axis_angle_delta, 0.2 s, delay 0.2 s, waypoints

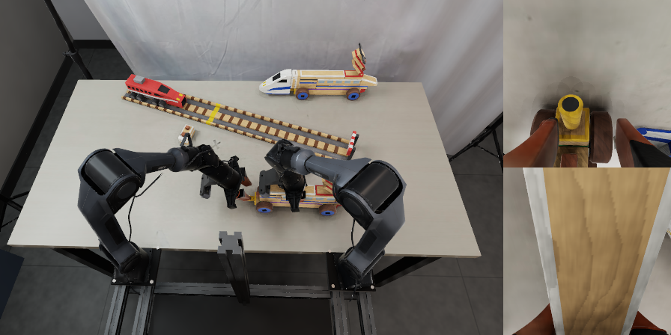R 202 -162 74, 0 -30 -95, 100 -2 0, 31. L 220 -4 51, 0 -52 -85, 100 0 0, 43. Camera -192 -49 903, 50 3 -86, 3 -100 -2

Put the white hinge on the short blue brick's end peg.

right position: 0.2 -0.6 -0.2; rotation: -0.81 -0.06 0.58 2.4; gripper: 1.8
left position: 3.0 4.0 3.9; rotation: 0.15 -0.93 -0.34 18.0; gripper: 5.2
